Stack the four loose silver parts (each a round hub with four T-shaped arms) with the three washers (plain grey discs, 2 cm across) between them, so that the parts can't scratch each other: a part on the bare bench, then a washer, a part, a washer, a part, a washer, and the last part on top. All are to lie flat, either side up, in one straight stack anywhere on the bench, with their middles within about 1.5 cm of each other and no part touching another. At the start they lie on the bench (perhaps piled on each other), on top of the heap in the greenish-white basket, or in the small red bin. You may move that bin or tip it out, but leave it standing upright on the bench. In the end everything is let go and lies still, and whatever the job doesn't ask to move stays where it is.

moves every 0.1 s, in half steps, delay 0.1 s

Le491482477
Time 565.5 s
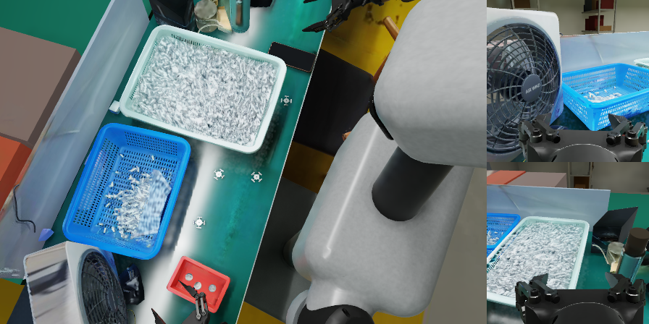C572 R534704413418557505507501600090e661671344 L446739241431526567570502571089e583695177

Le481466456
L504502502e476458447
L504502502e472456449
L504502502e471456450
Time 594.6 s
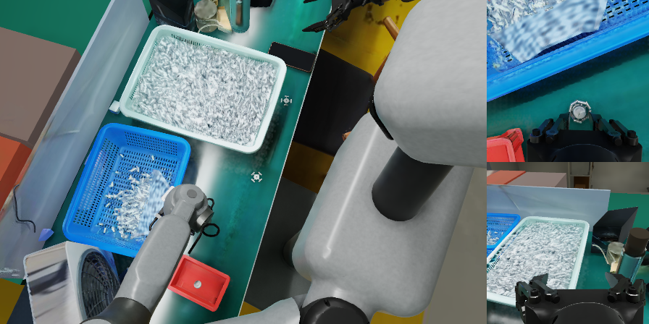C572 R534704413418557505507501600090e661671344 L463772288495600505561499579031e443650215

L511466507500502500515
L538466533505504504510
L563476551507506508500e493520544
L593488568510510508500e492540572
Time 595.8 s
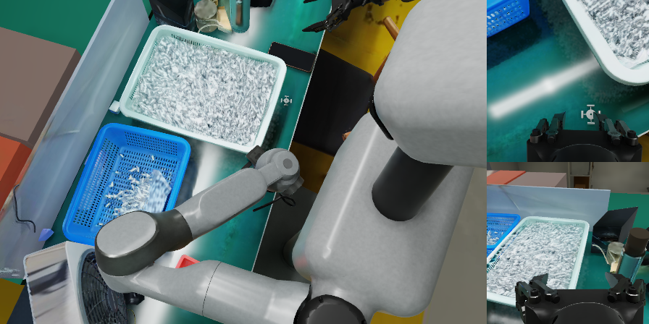C572 R534704413418557505507501600090e661671344 L503767322479595523571499570045e447663260

L515520514502502503500
L502514503
L504506500
hold
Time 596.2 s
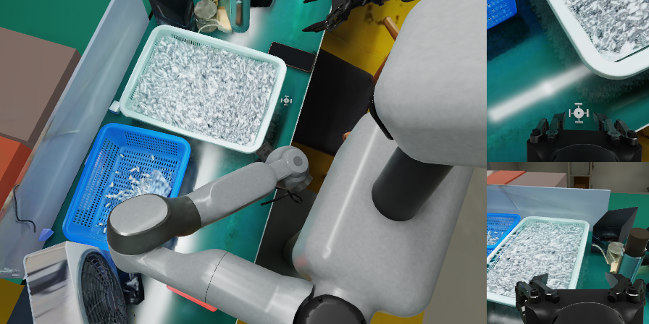C572 R534704413418557505507501600090e661671344 L505769324478595524572499569045e450664266

hold
L500510500500498500500
L499520498
L499524498500496500500
L499522498
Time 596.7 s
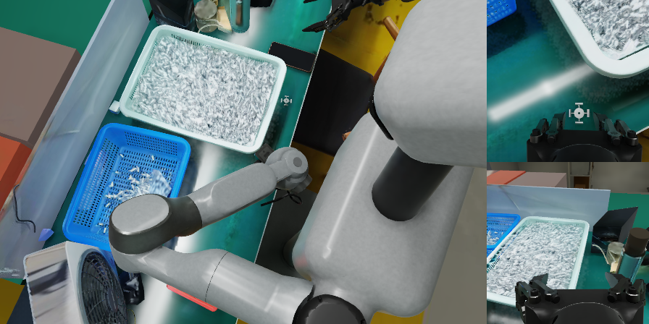C572 R534704413418557505507501600090e661671344 L505772323478595523571499571045e450666266

L500516500
L500512500
L501508502
L502506499
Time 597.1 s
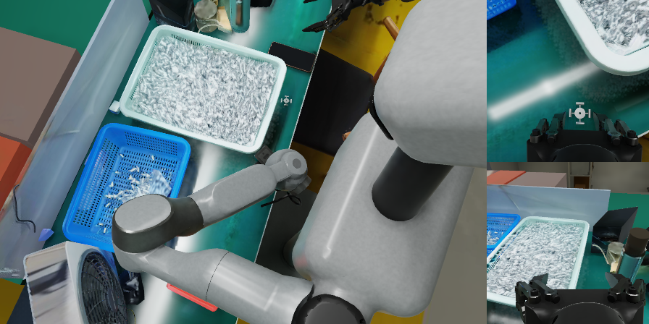C572 R534704413418557505507501600090e661671344 L505775323478595523570499571045e450667267

Le500492504
Le500490504
hold
hold
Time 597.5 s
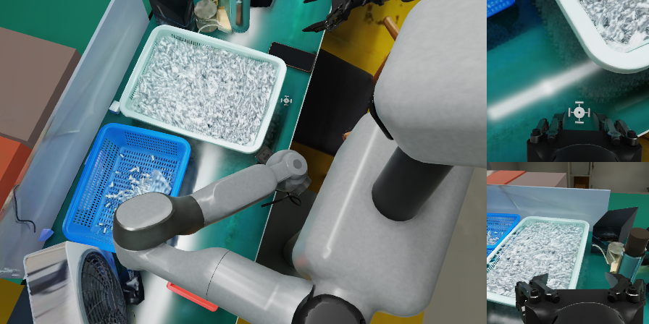C572 R534704413418557505507501600090e661671344 L505775323478595523570499571045e451667268

L500500500500500500475
L498500501500500500475
L498500501500500500483
L500500500500500500489
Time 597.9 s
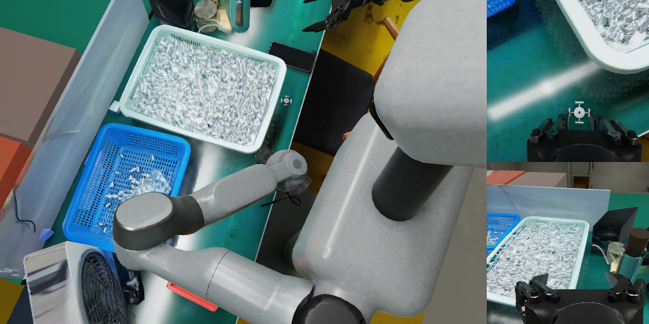C572 R534704413418557505507501600090e661671344 L505775323478595523570499571033e451666268

L500500500500500500489
L500500500500500500489
L500494500
L500490500
L500480500
L502474499
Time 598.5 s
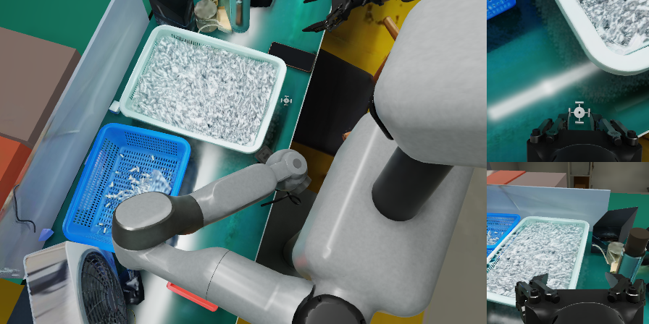C572 R534704413418557505507501600090e661671344 L505773323478595523570499571033e450665268

L500482500
L500494500
hold
hold
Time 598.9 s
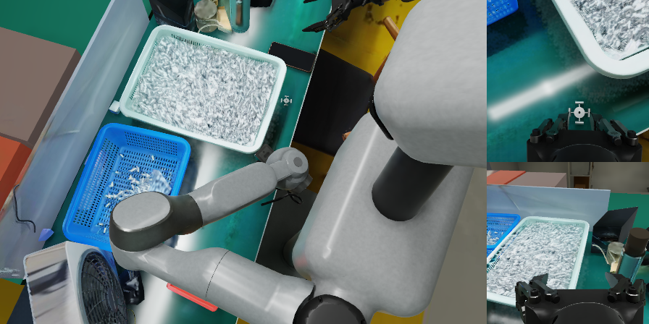C572 R534704413418557505507501600090e661671344 L505771324478595523570499571033e449663266

L489490490
L480482482
L458484464500502500490
L440488449
L417492430500504500490
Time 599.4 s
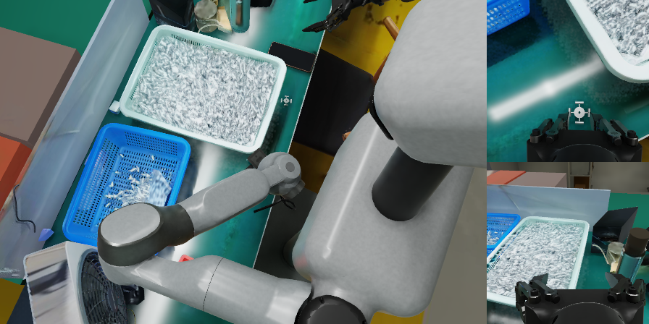C572 R534704413418557505507501600090e661671344 L497768317478595523571499571033e446658255

L411492425500508500490
L407494418498506501490
L408494419500506500490e496454363
L417496426e505462374
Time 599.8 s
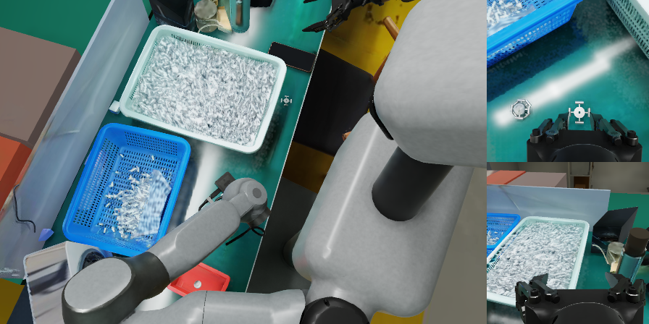C572 R534704413418557505507501600090e661671344 L478767301480595525575498566033e442648232

L426496434498502501490
L443500450
L451506459500502500490
L466514474
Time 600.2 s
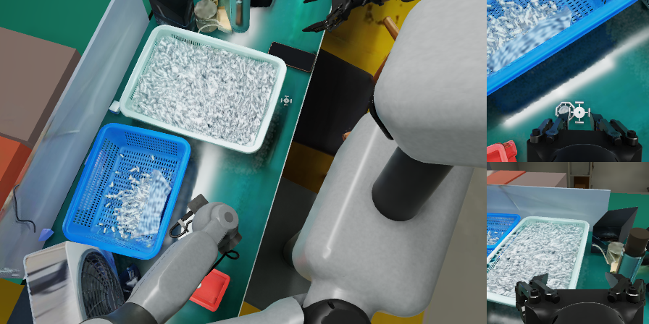C572 R534704413418557505507501600090e661671344 L466767291481595525576498564033e444643214

L477518485
L492516495
L498514497
L499510498
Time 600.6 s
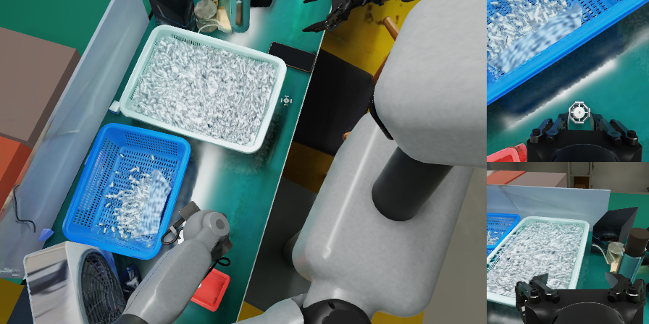C572 R534704413418557505507501600090e661671344 L463770289480595525576499565033e444643211

L500508500
L500504500
hold
hold
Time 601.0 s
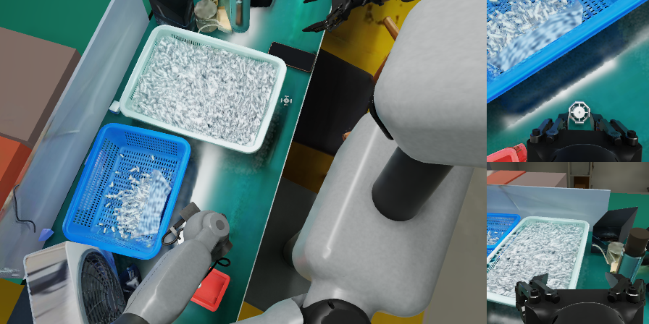C572 R534704413418557505507501600090e661671344 L463771288480595525576499565033e444644211

hold
L500502500500502500514
L500502500500500500514
L500500500500500500510
hold
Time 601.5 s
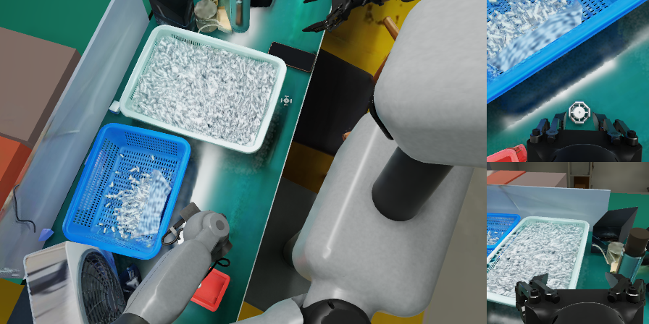C572 R534704413418557505507501600090e661671344 L463771289480595525576499565045e444644211

hold
hold
hold
L502480492500506500483
L503460485501510502483
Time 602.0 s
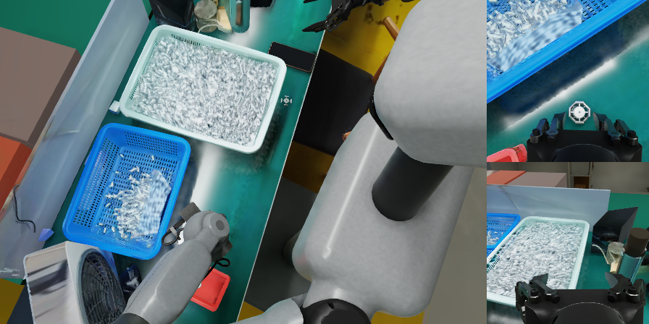C572 R534704413418557505507501600090e661671344 L463770288481595525577499563040e446641207

L507454449499532503489
L515458415496554500500
L511458380485560497500
L502454369478564499500
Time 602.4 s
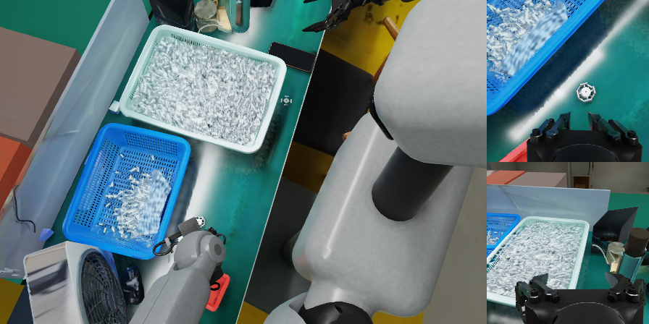C572 R534704413418557505507501600090e661671344 L465761273490596526595501532029e453631194

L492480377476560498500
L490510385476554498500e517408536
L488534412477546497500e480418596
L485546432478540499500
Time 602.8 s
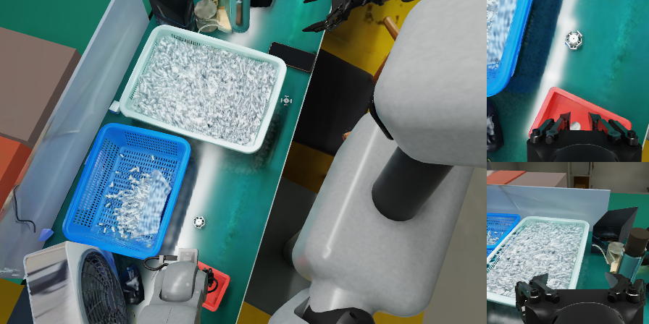C572 R534704413418557505507501600090e661671344 L464761251500599512599501490029e460618191

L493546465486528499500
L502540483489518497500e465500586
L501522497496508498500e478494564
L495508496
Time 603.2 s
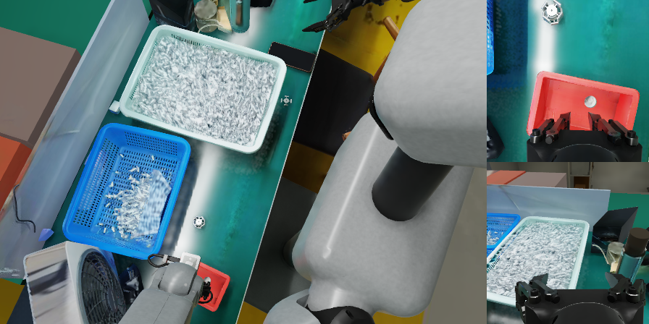C572 R534704413418557505507501600090e661671344 L463769247502600504597499474029e454615205

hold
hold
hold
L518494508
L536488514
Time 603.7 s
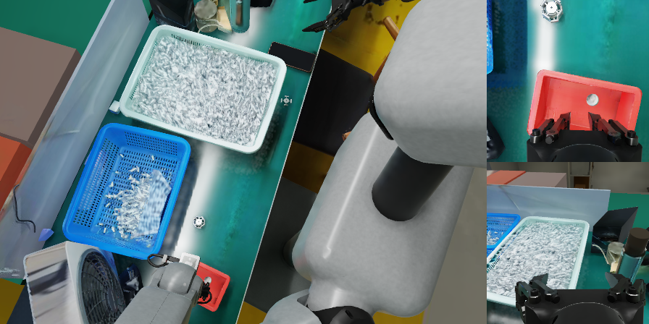C572 R534704413418557505507501600090e661671344 L463769247502600504597499476029e454615208

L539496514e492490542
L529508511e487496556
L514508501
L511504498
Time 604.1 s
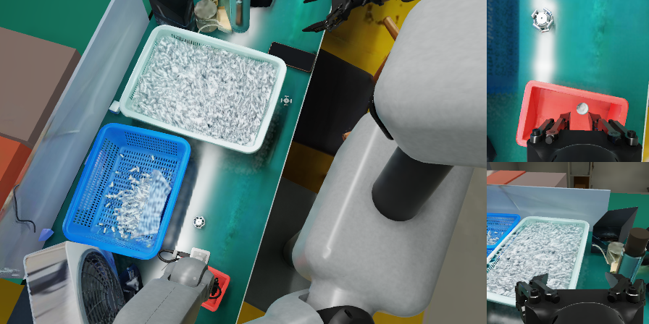C572 R534704413418557505507501600090e661671344 L469769249502600504597499475029e452614213

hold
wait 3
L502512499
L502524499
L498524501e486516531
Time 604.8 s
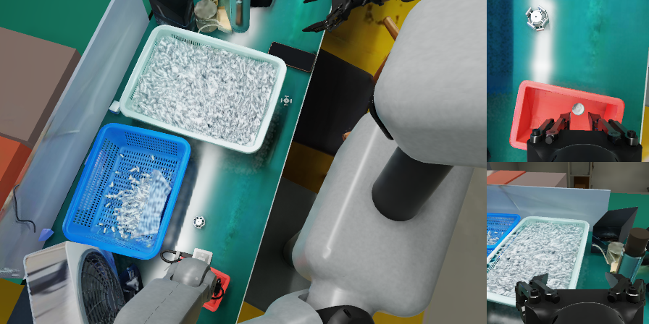C572 R534704413418557505507501600090e661671344 L470771249503600504597498475029e451616215

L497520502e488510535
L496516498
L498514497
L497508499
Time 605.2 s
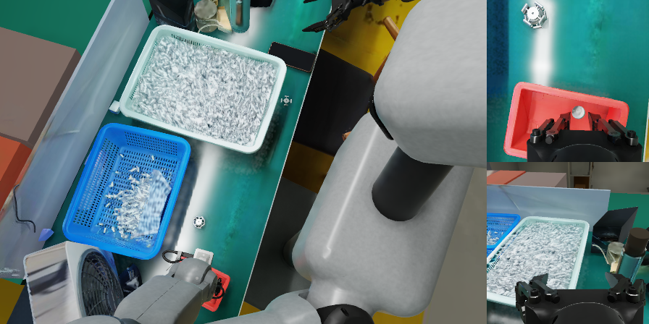C572 R534704413418557505507501600090e661671344 L470775249503600504597498475029e449618219

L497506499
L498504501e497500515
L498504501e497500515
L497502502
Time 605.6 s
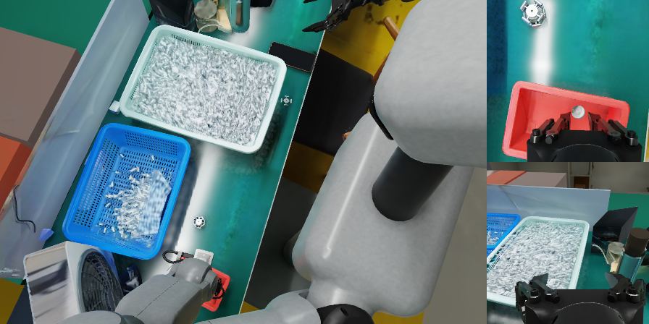C572 R534704413418557505507501600090e661671344 L470775249503600504597498475028e449618220

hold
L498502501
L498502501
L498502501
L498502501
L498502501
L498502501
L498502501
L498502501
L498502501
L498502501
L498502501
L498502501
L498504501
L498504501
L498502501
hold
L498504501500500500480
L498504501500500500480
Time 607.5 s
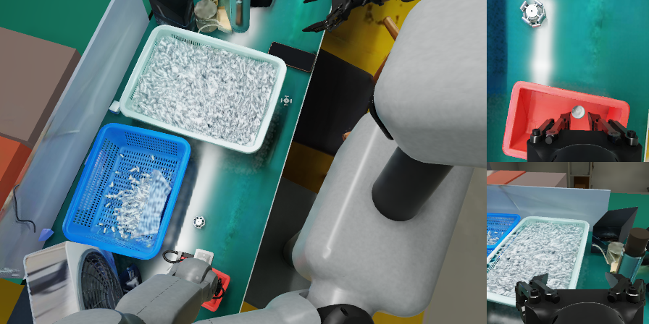C572 R534704413418557505507501600090e661671344 L469775249502600504597499475022e449618221

L503504501500500500487
L504502500499500498490
L504498500499500498490
L504492500499500498490
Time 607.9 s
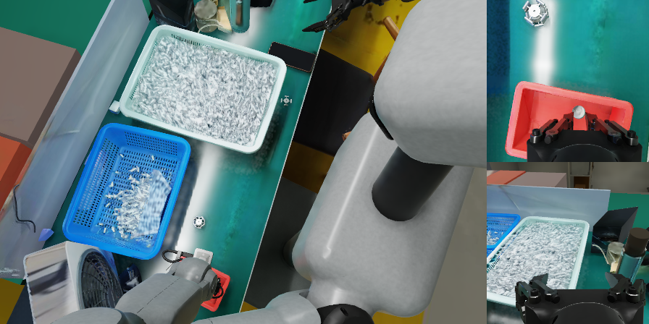C572 R534704413418557505507501600090e661671344 L469775249502600504597499475020e449618221

L504482500
L500476500
L499484498
L501494497
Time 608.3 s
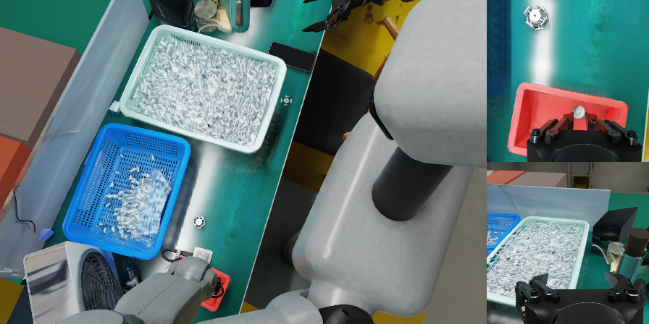C572 R534704413418557505507501600090e661671344 L469772250502600504597499475020e450615221

hold
hold
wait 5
L498478501505492501490
L499454503508484502490
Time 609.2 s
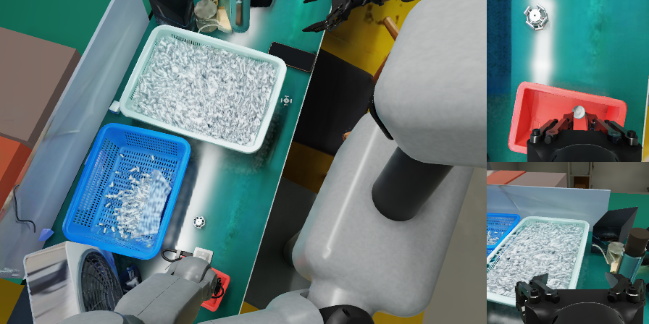C572 R534704413418557505507501600090e661671344 L469770249502600505597499477020e453613217

L502436520513464506490
L503426537518448510490
L508460572520438511490
L509498602519432512490
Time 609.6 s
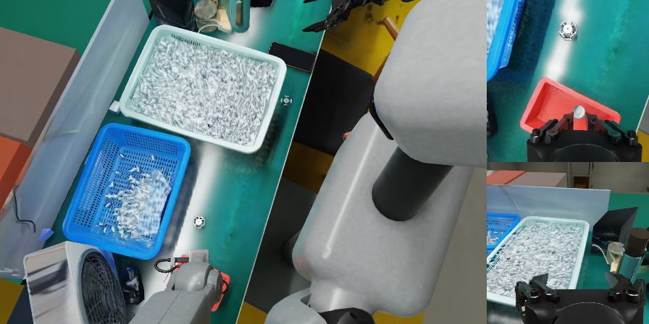C572 R534704413418557505507501600090e661671344 L468758256491599514599507515020e456612208

L509532611513430506490
L507550610507430500490
L485540601500438493490
L474524594495446484490
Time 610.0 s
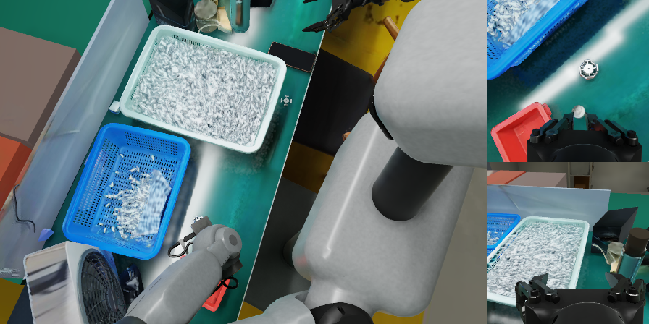C572 R534704413418557505507501600090e661671344 L471766275484598510578506562020e446628216

L457508581495456484490
L458502567497466483490
L469510542499476487490e492542491
L478518525499484491490e491554480
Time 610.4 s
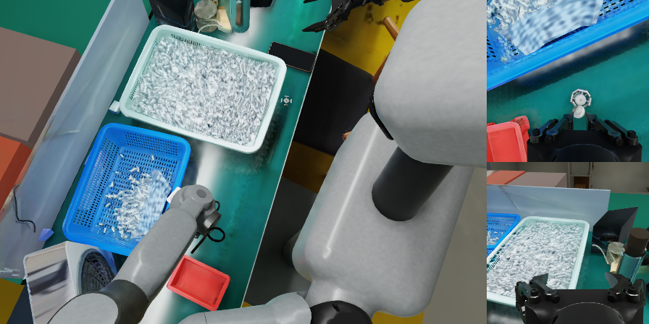C572 R534704413418557505507501600090e661671344 L464767288494600504560500580020e444634223

L492520507499490494490
L492512507
L497508502
L497506502e499532479
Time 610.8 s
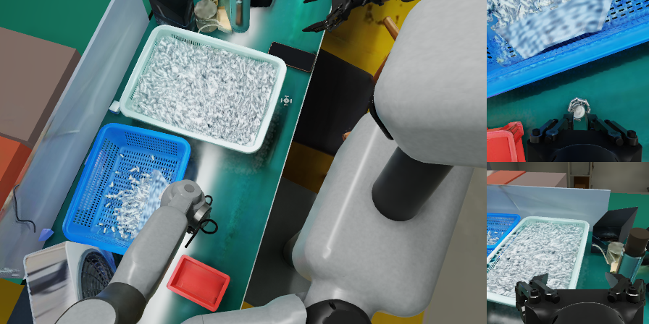C572 R534704413418557505507501600090e661671344 L463770288497600503557499582020e443641221

L498504501e498530478
hold
L498500504
hold
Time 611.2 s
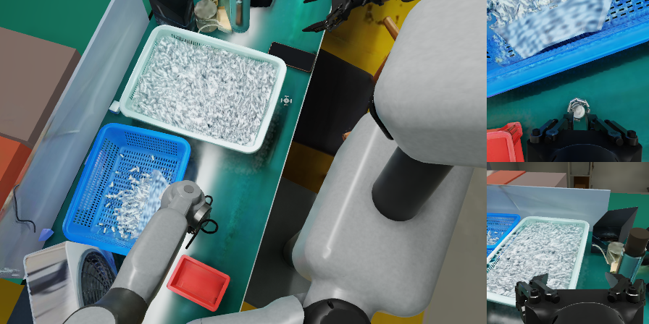C572 R534704413418557505507501600090e661671344 L464771288498600503557499582020e443644219

hold
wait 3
R498502492497494495500 L500500500500500500514
R497504483494490490500 L500500500500500500513
R494516478491486484500e499426545 L500500500500500500509
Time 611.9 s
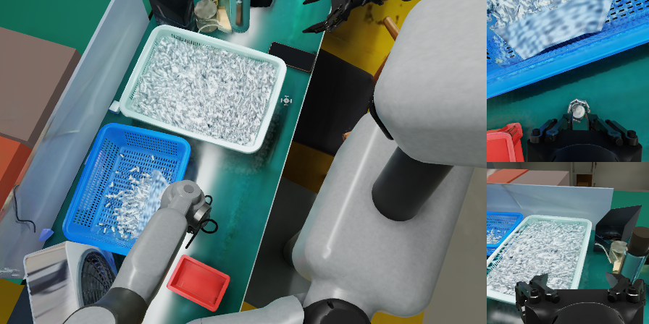C572 R533704412420560501504504600090e661667347 L463771288497600503556499583029e443645219

R494526474489482481500e496406556 Le500524481
R498560464488482475500 Le500530477
R493580457485482474500
R491592454486488476500e475438564 L498482497503500505500
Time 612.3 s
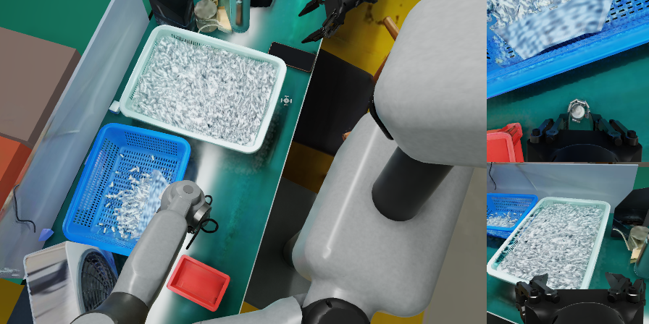C572 R532714405430570486493513599090e659655357 L463771289497600504556499583031e443646216

R490596455488494479500e474438555 L495464491503498510500
R497604448490502483500 L490458467507498528500e513504439
R497602448496508489500 L485462446510500545500e517512427
R497596448502512492500e493474511 L492468423510518541500
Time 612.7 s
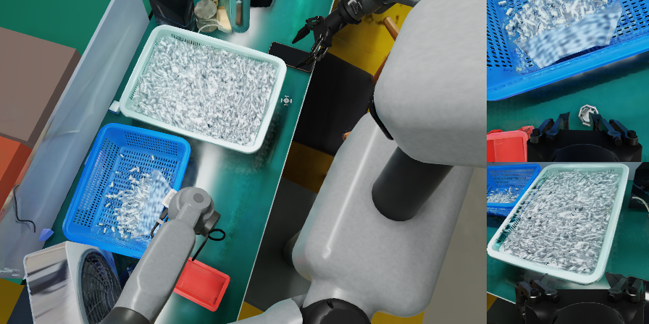C572 R531734398438577485497517598090e655647365 L458763283475597509555506584031e446644205

R497592451505512492500e488468519 L480472412508534537500
R508596454505510485500 L467476405504546519500
R505592462506510483500 L470478406497554499500
R499578470507506484500 L463476413494538490500
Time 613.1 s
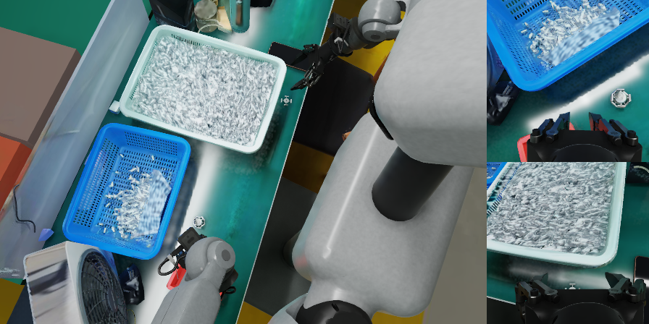C572 R532753393444583497509510599090e652645370 L453758266469592524580512559031e459641182

R497568476507502484500e455494569 L474478420490522483500
R497554483505502485500e450490569 L477478437493508483500e555464459
R500550481504498486500 L483482447494500482500e516416507
R499538487504498491500 L484488456493498488500
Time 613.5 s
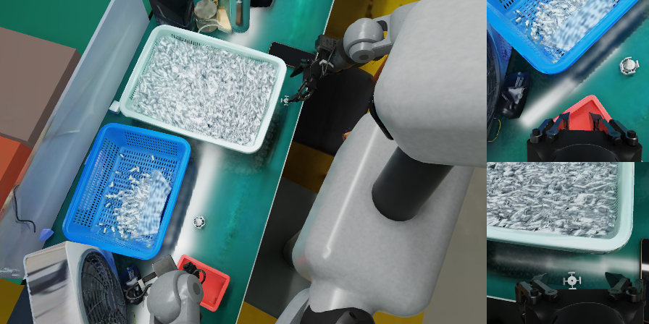C572 R531764391452588503512503599090e645645381 L452755253488597522587500549031e474636166

R500532488502498492500 L483494471494496494500
R500518493e478496525 L493500488e495476512
R500506496e487494513 L491500496e494484510
L494500501
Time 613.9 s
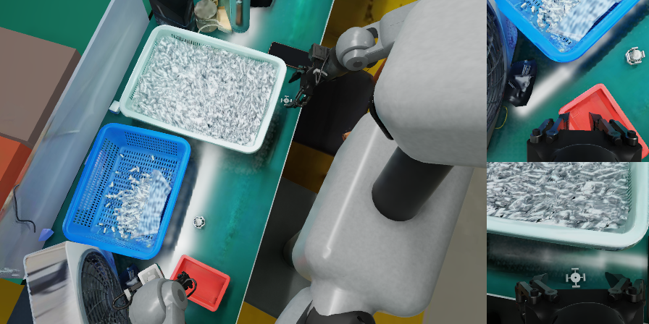C572 R531768389455589504512502599090e640646386 L451754249491598519586498550031e474627168

L495500503
L495502503
L495502503
L496500500
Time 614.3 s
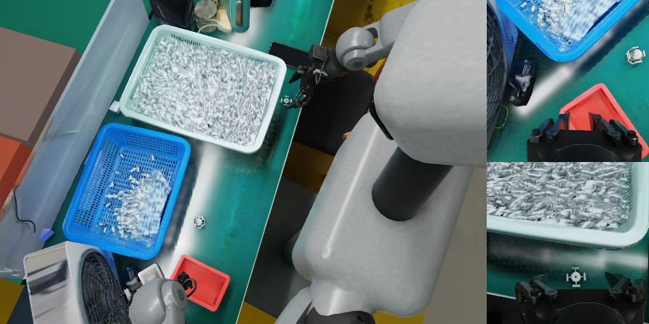C572 R531768389456590504512502599090e640645386 L451754249491598519586498551031e474627168

hold
hold
hold
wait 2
R502520499500498500460
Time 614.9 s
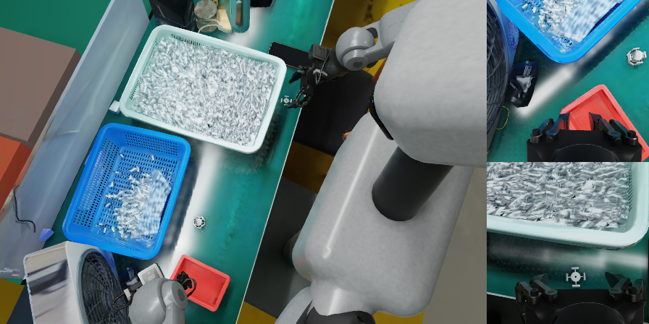C572 R531768389456590504512502599090e639645387 L450754249490598519586499551031e474627168

R502540499500496500460
R508542498501496497468
R507530496501496497487
R504518495
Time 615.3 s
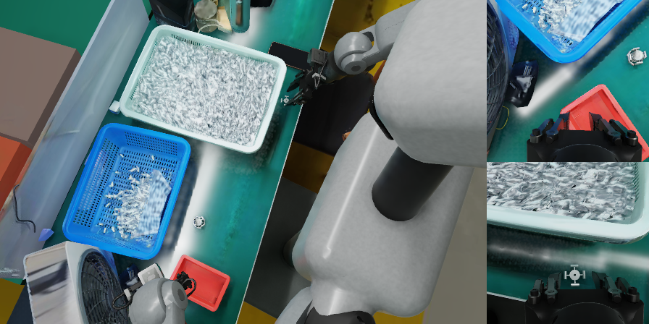C572 R531774390455589503510501600047e637646390 L450754249490598519586499551031e474627168

R502514496
R502510499
R501508497
R503504498
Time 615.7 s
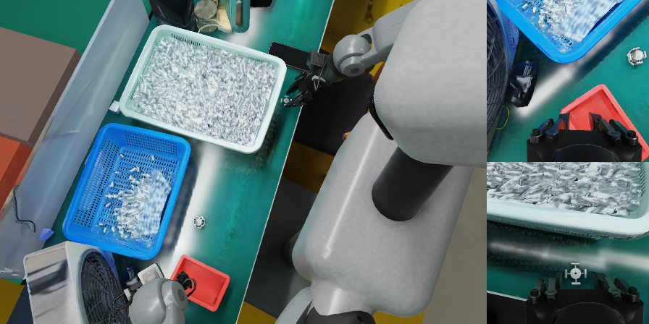C572 R531776390456590503509501600047e635647391 L450754249490598519586499551031e474627168

R502502496
Re495492503
hold
hold
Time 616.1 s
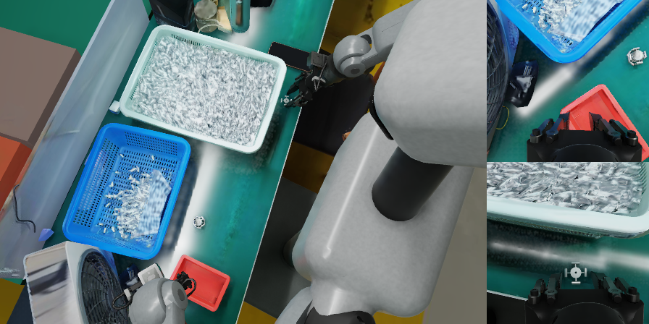C572 R532777389456590503509501600047e635646391 L450754249490598519586499551031e474627168

R500500500498500501474
R500500500500500500474
R501500502500502500483
R500500500500500500489
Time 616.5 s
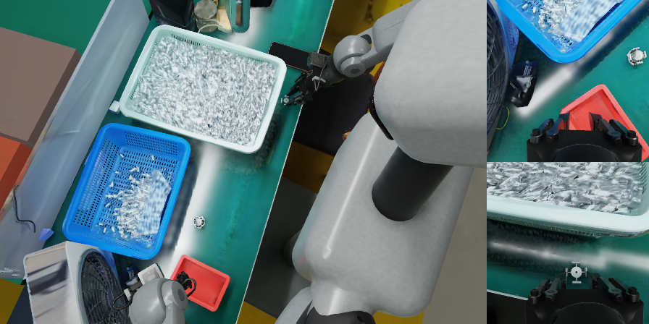C572 R532777390456590503509501600033e634646392 L450754249490598519586499551031e474627168

R499500498500500500489
R500500500500500500489
R500494500
R500490500
